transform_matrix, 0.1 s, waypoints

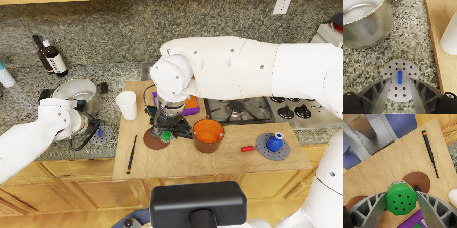R 370 43 173, 10 13 -99, 49 85 17, 44. L 491 333 71, 55 0 -83, 0 -100 0, 26. Camera -21 27 722, 65 -1 -76, -4 -100 -3
right matrix: -0.864 0.494 0.098 0.370 0.503 0.854 0.135 0.043 -0.017 0.165 -0.986 0.173; gripper: 0.044
left matrix: 0.834 0.004 0.552 0.491 0.002 -1.000 0.003 0.333 0.552 -0.002 -0.834 0.071; gripper: 0.026

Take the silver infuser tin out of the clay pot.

right matrix: -0.916 0.395 0.076 0.355 0.402 0.905 0.143 0.076 -0.012 0.161 -0.987 0.141; gripper: 0.037
left matrix: 0.835 0.001 0.550 0.490 0.000 -1.000 0.002 0.332 0.550 -0.002 -0.835 0.071; gripper: 0.027
